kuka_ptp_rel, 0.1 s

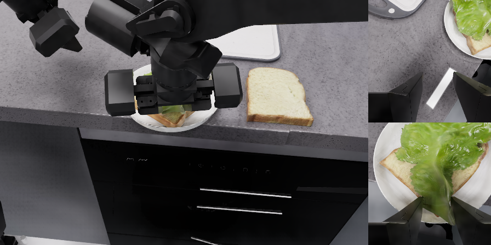R joints 67 104 86 -57 23 53, 215 44 47, 45 7 -89, 19 -98 3, 32. L joints -1 81 75 -66 23 50, 295 222 104, 28 -39 -88, -82 -57 -1, 35. Camera -177 6 420, 69 3 -72, 8 -100 3

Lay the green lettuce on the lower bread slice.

R: PTP_REL {A1 0.01, A2 0.18, A3 0.15, A4 -0.13, A5 0.23, A6 0.21}
L: GRIP(35.0)
